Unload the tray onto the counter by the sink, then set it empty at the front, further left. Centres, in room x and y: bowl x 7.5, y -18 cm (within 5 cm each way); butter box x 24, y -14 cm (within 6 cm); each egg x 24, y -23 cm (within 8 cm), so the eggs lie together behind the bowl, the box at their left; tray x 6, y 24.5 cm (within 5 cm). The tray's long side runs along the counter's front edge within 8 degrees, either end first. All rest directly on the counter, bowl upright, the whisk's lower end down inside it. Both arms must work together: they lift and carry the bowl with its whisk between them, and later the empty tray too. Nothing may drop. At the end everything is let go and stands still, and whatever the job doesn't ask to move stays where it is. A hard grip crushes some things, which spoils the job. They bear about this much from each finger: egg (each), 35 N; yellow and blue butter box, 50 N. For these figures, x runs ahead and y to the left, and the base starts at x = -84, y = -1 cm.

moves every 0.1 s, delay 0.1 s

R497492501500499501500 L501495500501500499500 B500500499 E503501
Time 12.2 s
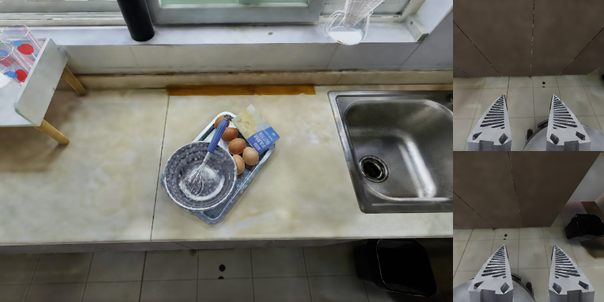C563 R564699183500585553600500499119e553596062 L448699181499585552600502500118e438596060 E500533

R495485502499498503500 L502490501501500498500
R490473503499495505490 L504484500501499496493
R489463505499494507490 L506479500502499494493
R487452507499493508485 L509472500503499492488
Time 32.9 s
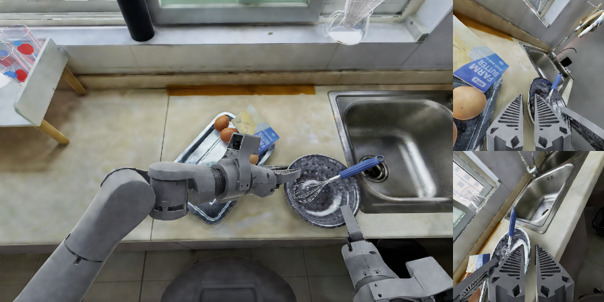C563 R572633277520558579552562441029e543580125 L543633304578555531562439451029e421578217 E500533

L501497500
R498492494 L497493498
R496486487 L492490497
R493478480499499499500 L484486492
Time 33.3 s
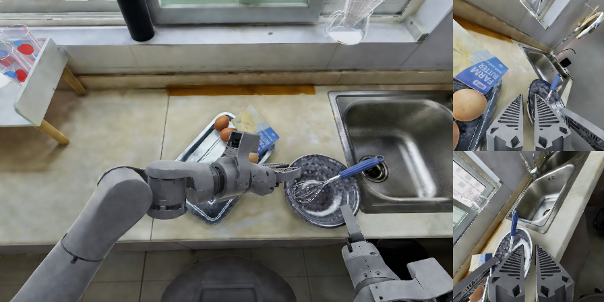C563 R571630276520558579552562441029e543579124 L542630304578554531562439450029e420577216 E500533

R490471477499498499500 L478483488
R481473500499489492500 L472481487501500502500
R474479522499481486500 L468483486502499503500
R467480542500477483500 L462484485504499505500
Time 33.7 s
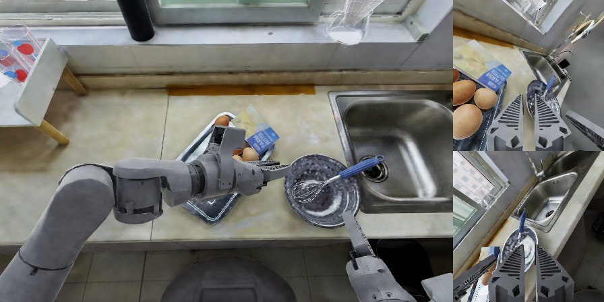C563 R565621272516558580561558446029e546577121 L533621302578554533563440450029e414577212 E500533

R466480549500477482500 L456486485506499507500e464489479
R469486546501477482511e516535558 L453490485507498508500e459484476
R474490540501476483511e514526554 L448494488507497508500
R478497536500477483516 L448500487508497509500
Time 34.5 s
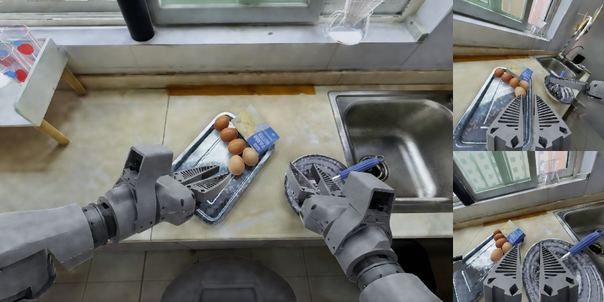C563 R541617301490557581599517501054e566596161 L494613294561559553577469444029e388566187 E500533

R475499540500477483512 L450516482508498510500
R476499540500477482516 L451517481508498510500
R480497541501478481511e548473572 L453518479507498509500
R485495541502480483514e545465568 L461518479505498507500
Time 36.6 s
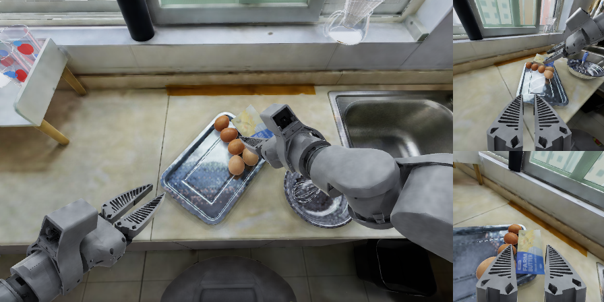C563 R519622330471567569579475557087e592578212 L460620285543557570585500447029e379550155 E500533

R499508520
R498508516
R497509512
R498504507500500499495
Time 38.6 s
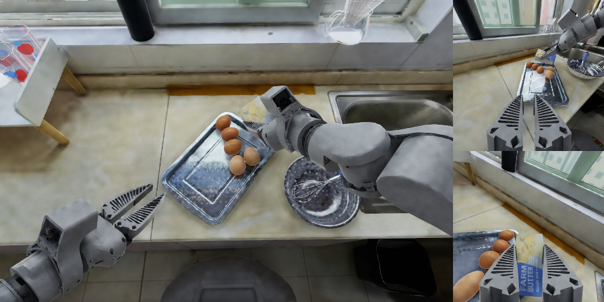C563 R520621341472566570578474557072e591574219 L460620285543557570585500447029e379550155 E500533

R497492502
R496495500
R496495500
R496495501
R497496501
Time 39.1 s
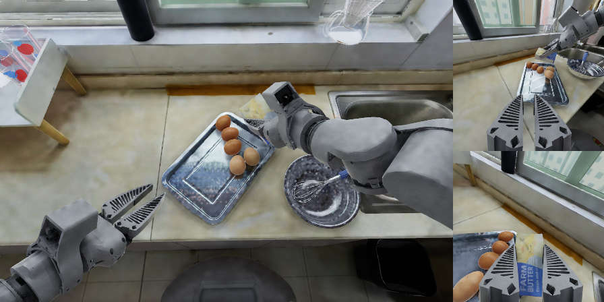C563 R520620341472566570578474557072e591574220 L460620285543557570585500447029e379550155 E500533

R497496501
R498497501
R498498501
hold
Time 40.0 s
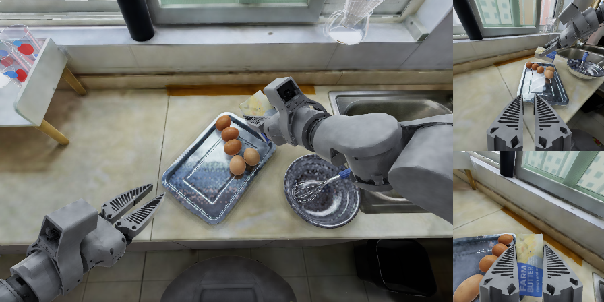C563 R521617343471565570580476555072e590574220 L460620285543557570585500447029e379550155 E500533

R531510505492517509500
R537514505490521510500
R536516504489522511500e483505504
R530521503490520511500e487503503
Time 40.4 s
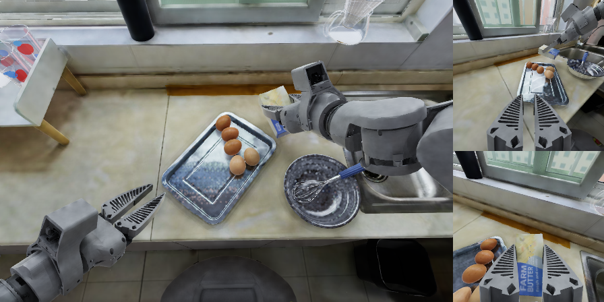C563 R533617347480568571592490537072e585576220 L460620285543557570585500447029e379550155 E500533

R529519507493519510500
R517525504496512506500
R507535498497505503500
R505531498
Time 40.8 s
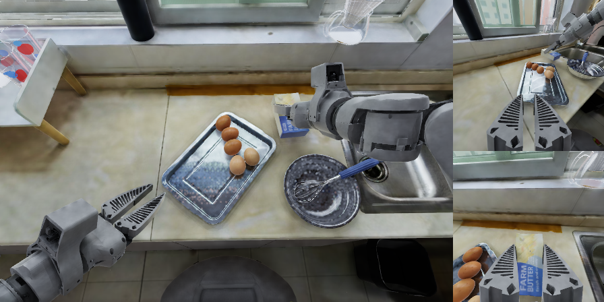C563 R543625350486573567599506513072e580578221 L460620285543557570585500447029e379550155 E500533

R504524497
R502514498e505500498
R502509497e505499499
R503503499
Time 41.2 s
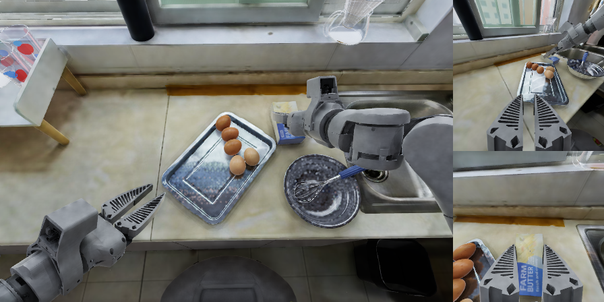C563 R544632349487573567599507512072e581579219 L460620285543557570585500447029e379550155 E500533

R502502499
R501502499
R501502499
R500502499
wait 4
R500500500500500500514
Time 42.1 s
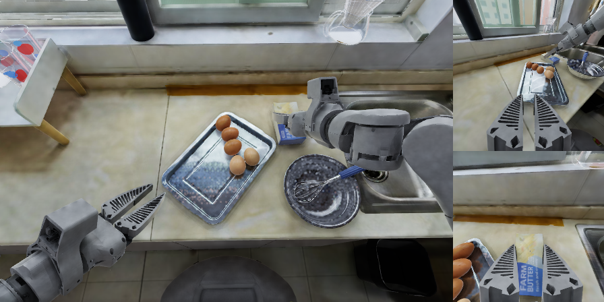C563 R544633349487574567599506512072e581579219 L460620285543557570585500447029e379550155 E500533

R500500500500500500512
R500500500500500500507
hold
hold
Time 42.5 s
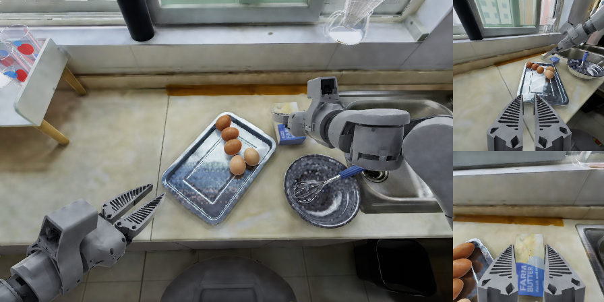C563 R544633349487574567599506512082e581579219 L460620285543557570585500447029e379550155 E500533

hold
R500491500
R500482500
R491469496500498500500
R481463490501496499500
R463474481502492499495
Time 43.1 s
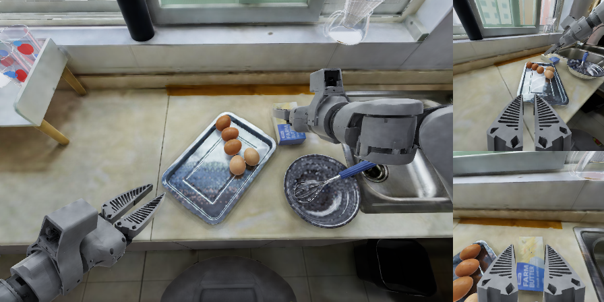C563 R543625348487574566599506513082e581578220 L460620285543557570585500447029e379550155 E500533

R449489473502488499495
R442502466502487498492e502508488
R442505464502488498500e502508488
R451502470502490499494
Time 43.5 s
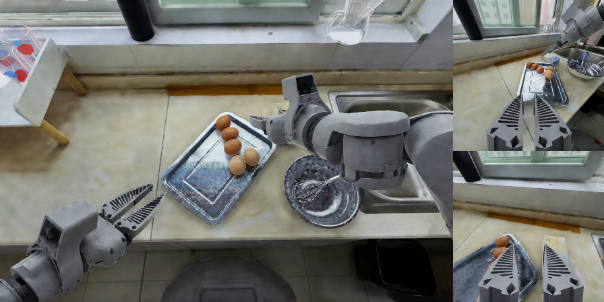C563 R523620337478572566596503528074e579580219 L460620285543557570585500447029e379550155 E500533

R453502473502491499500
R464502479501493499500
R477502486501495499500
R490501493e504499499
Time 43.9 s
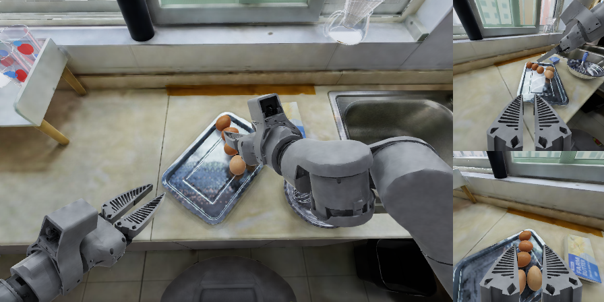C563 R507620327472571565592501539069e578582216 L460620285543557570585500447029e379550155 E500533

R497502497e505499500
R502498502
R500498501
hold
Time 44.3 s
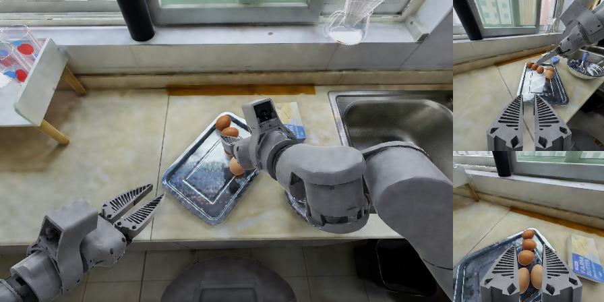C563 R505621325471571564592500540069e578582216 L460620285543557570585500447029e379550155 E500533

hold
R498505505500502500500
R497512508500505500500
R495520512500506500500
R493524513500507500500
R494524511500504500500
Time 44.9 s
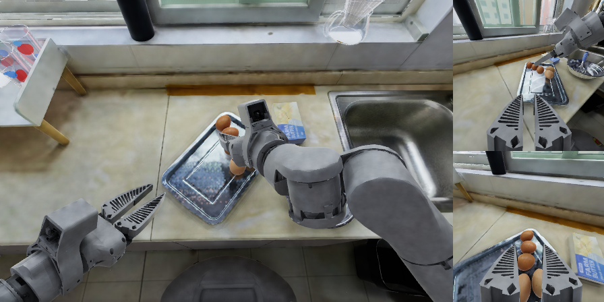C563 R504626329476571566594500534069e575583216 L460620285543557570585500447029e379550155 E500533

R495520510
R498517510
R498514509e490502499
R499508505500500500495e492503498
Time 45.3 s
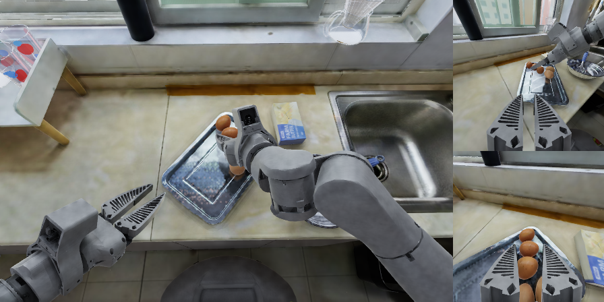C563 R502634333477570567595500532069e572584216 L460620285543557570585500447029e379550155 E500533

R499506499499500500495
R501504499499500500494
R502503500500500500494
R502502500500500500494
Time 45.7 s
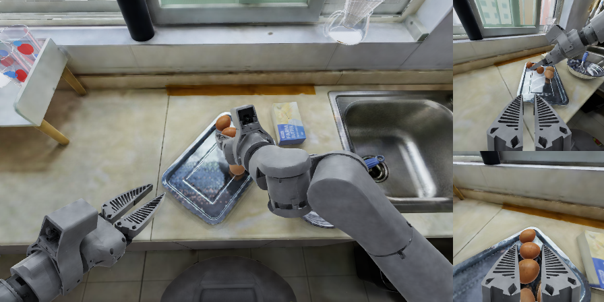C563 R501635334476570567595501533061e570585215 L460620285543557570585500447029e379550155 E500533

R503502500500501499494
R501501500500501500494
R500501499500500500494
R501502499500500500494
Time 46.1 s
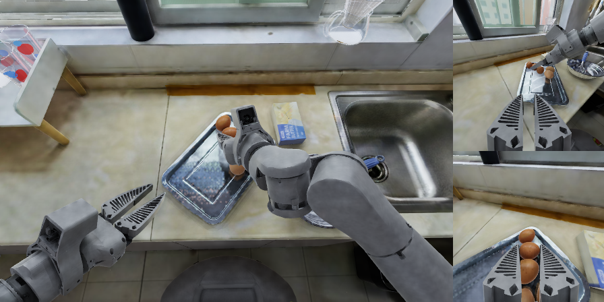C563 R501635334477570567595501532054e570585215 L460620285543557570585500447029e379550155 E500533

R501501499500500500495
R500501499500500500495
R501494499499500500507
R501487500
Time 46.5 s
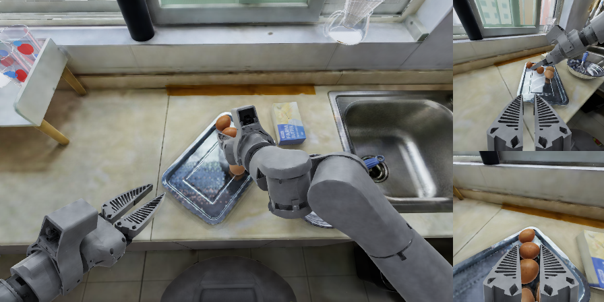C563 R502635334477570567595501532053e570585215 L460620285543557570585500447029e379550155 E500533

R499474500
R498463501
R498467502
R497476501
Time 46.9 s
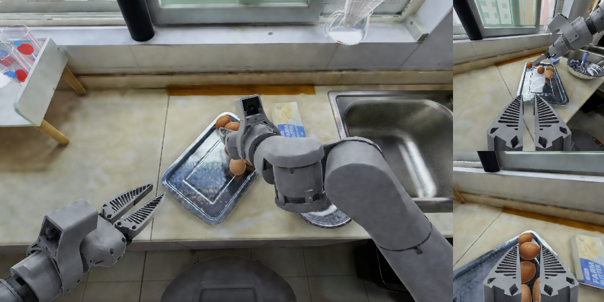C563 R503626334477571566595501531053e569583218 L460620285543557570585500447029e379550155 E500533

R497486501
R496492501
R497495501
R498496501
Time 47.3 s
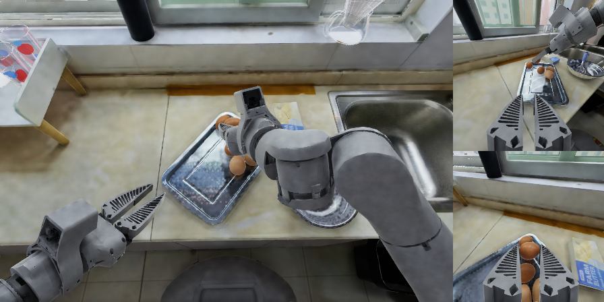C563 R503623334477571567595501532053e568583219 L460620285543557570585500447029e379550155 E500533

R498496501
R498496501
R498497500
R499498500
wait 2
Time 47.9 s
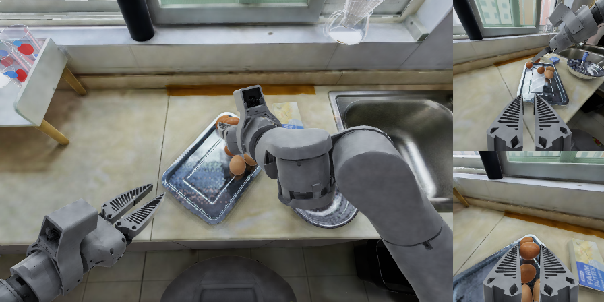C563 R502622334477571567595501532053e568582219 L460620285543557570585500447029e379550155 E500533

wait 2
R509499503
R518498505500501500500
R537497510500502499500
R549497512499503499500
R561498516499504499500
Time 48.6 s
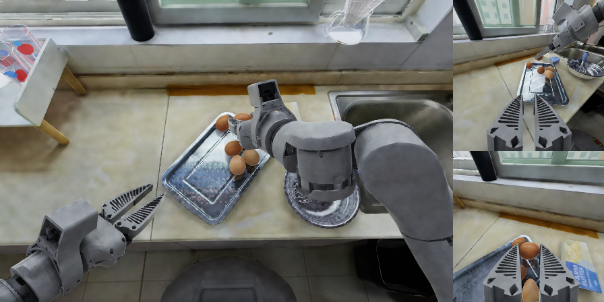C563 R512620337478571567595501530053e573581220 L460620285543557570585500447029e379550155 E500533

R565501516499504499500
R569502517499505499500
R571502518499505498500
R571502519500505498500e535480500
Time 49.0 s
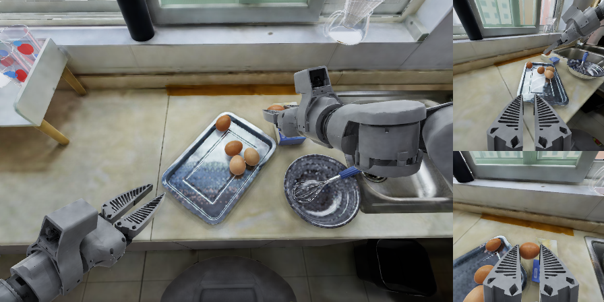C563 R535620343481572566597502526053e585576220 L460620285543557570585500447029e379550155 E500533

R571502520500505499500e533479499
R561513517500505498500
R549524513500504498500
R527533506
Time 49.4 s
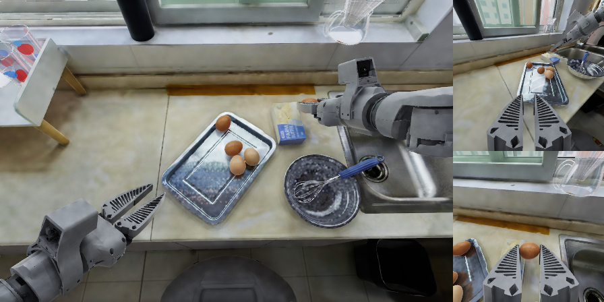C563 R559623351485573567598501520053e595571220 L460620285543557570585500447029e379550155 E500533

R516534503
R505530499
R503523499
R501514499
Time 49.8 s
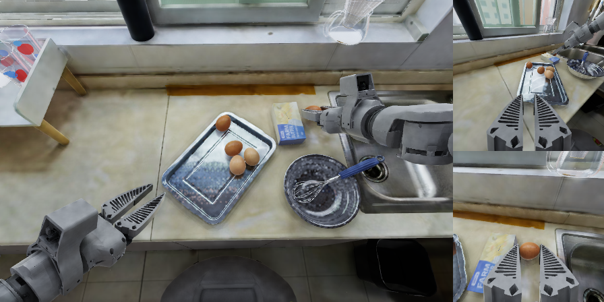C563 R564633353486572567598501519053e596572218 L460620285543557570585500447029e379550155 E500533

R501508498
R501505499
R501504499
R501504499
R501504499
R501503499
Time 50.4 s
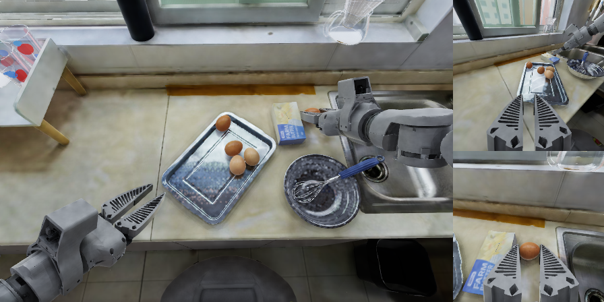C563 R564635352486573567598501519053e596572217 L460620285543557570585500447029e379550155 E500533

R500502499
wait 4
R500501499499501500514
R500501499499501500509
R499500500500500500505
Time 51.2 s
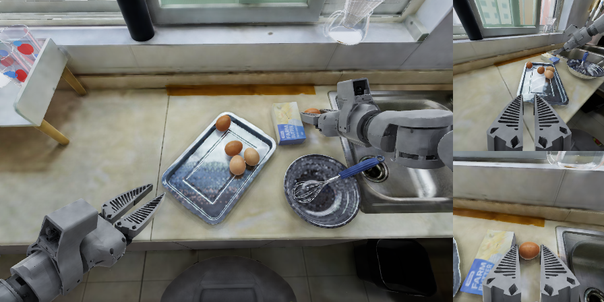C563 R564636352487573567598500519060e596572217 L460620285543557570585500447029e379550155 E500533

R499498501
R499498501
hold
R500490501
R500481501
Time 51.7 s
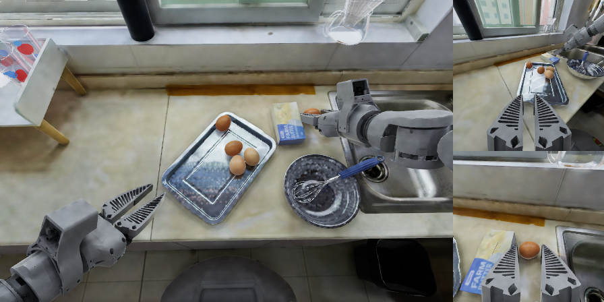C563 R564636352487573567598500519062e596572218 L460620285543557570585500447029e379550155 E500533

R496466499
R492456496500499500500
R473465484499493499500
R458478475498489499500
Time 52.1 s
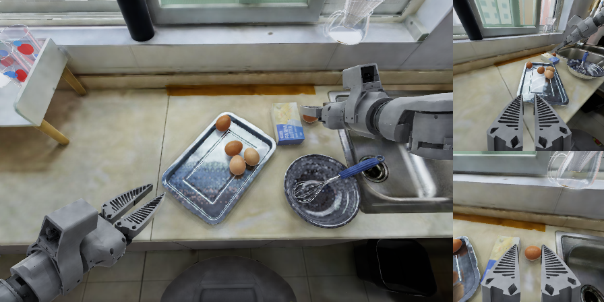C563 R560624350485573566598501521062e596571219 L460620285543557570585500447029e379550155 E500533

R450490469497489499500
R449496469498490498500
R446500467498489499500e497502501
R445501465497489499500e499499502
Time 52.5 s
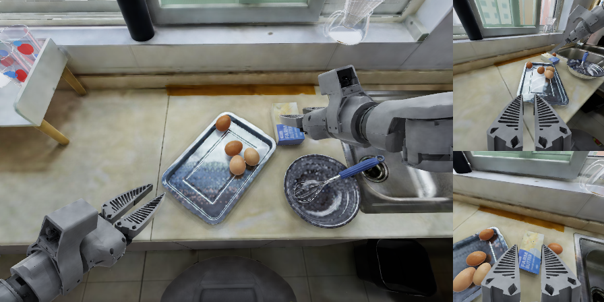C563 R541620337477576561594500535062e594571220 L460620285543557570585500447029e379550155 E500533

R450496470498490499500
R449494472499490499500
R450498471498490499500
R453498473498490499500e494495510
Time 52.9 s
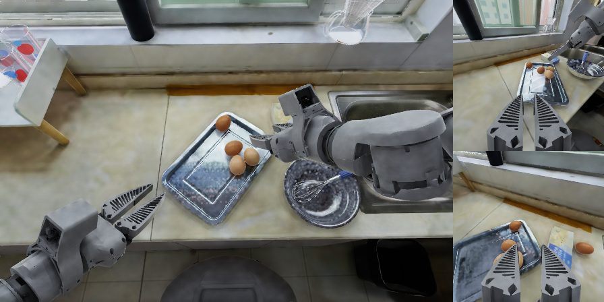C563 R521621323470579554588501548062e592572221 L460620285543557570585500447029e379550155 E500533

R466497481499493499500e502490510
R481492494501497499500
R492493500
R496496500e503496502
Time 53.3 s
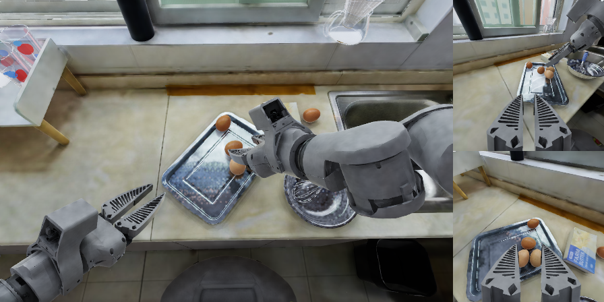C563 R509621315467580550584501555062e591571224 L460620285543557570585500447029e379550155 E500533

R500498501e505496501
R501497503
R500498502
hold
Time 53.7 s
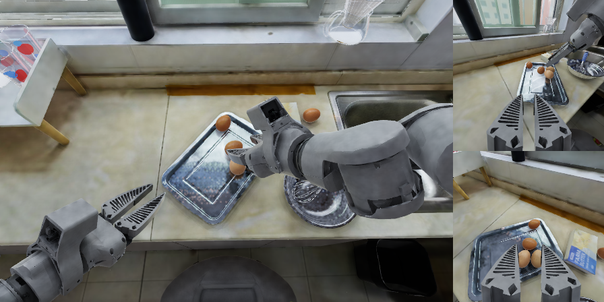C563 R508620315466580550583500555062e591570224 L460620285543557570585500447029e379550155 E500533

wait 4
R499507504500500500505
R497514507500500500505
R496521510
R495524512e500498502
R494524510e500497503
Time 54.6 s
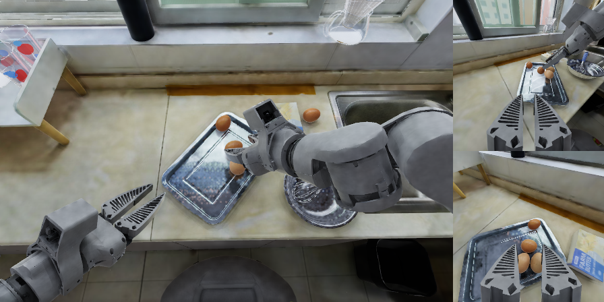C563 R506627318466580549583501556066e590570224 L460620285543557570585500447029e379550155 E500533

R498516515
R498514511
R496514507
R498508505500500500495
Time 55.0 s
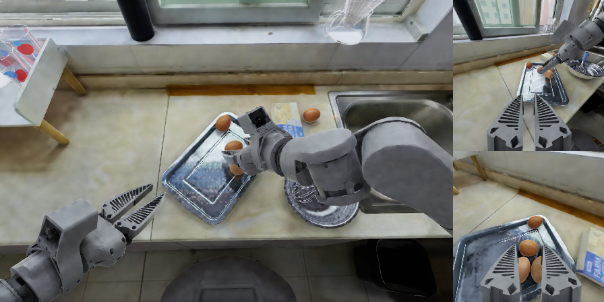C563 R504634321466580550583501555066e589570225 L460620285543557570585500447029e379550155 E500533

R499502503500500500495
R501499502501500500494
R501500501501500500494
R501501500500500500495
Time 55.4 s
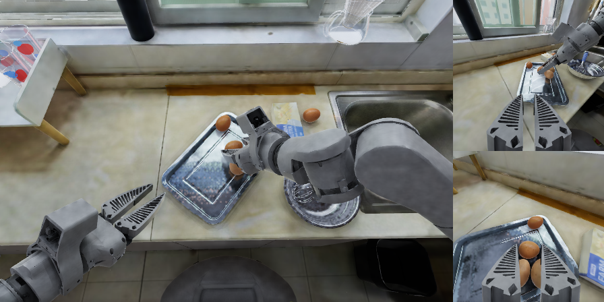C563 R504635322466580550583501556060e588571225 L460620285543557570585500447029e379550155 E500533

R500502499500500500494
R500502499500500500494
R500501499500500500494
R501501499500500500495
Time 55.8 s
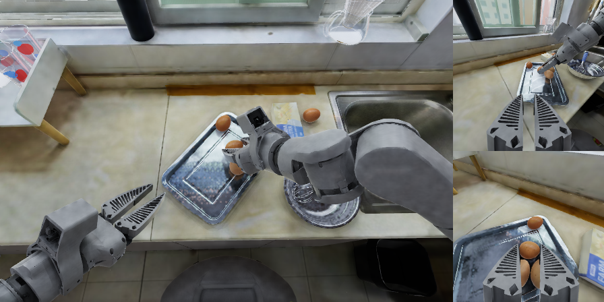C563 R504635323466579550583501556054e588571225 L460620285543557570585500447029e379550155 E500533

R500501499500500500507
R501494499
R501487499
R501474500
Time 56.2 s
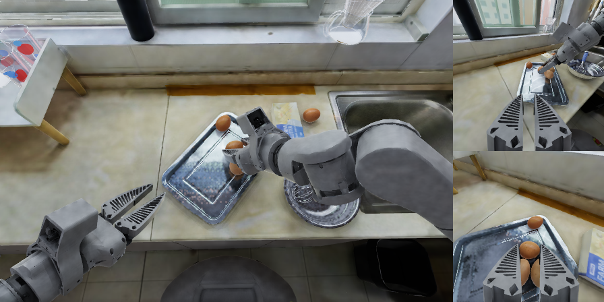C563 R504635322466580550583501556054e588570225 L460620285543557570585500447029e379550155 E500533

R502464503
R502467504
R501475503
R500486502e505489507
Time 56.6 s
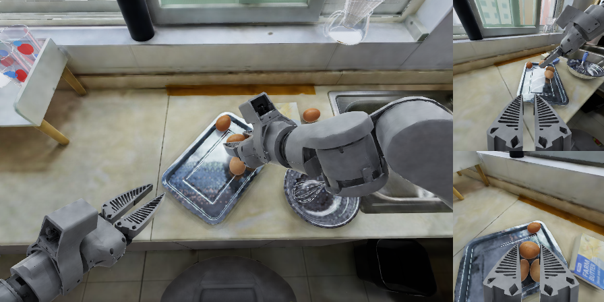C563 R505625322466580550583501555054e589568228 L460620285543557570585500447029e379550155 E500533

R500492502e505491505
R501494504
R499495502
R498496501
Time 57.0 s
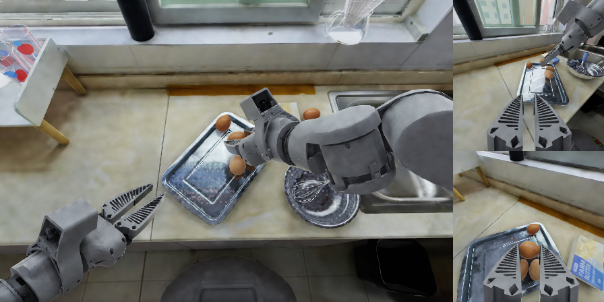C563 R505623322466580550583500556054e590566229 L460620285543557570585500447029e379550155 E500533

R498496501
R499497501
hold
hold
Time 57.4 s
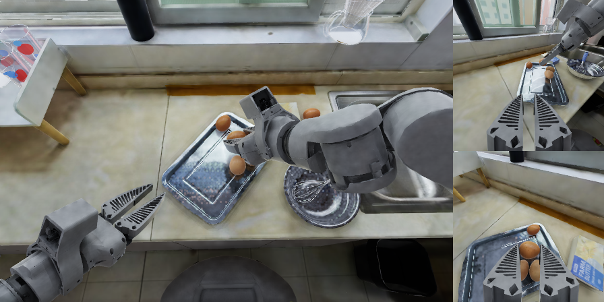C563 R505622322466580550583501556054e590565229 L460620285543557570585500447029e379550155 E500533

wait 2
R509499502500502500500
R518498505500503500500
R536497510501506500500
R549498512502508501500
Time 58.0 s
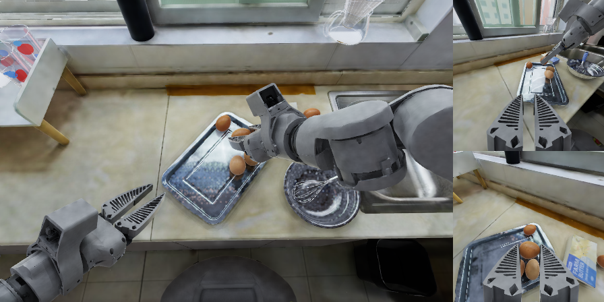C563 R510621324467579552585500553054e593564228 L460620285543557570585500447029e379550155 E500533

R560500514502511501500
R566503515502512500500
R567504515503512500500
R568504516503512500500
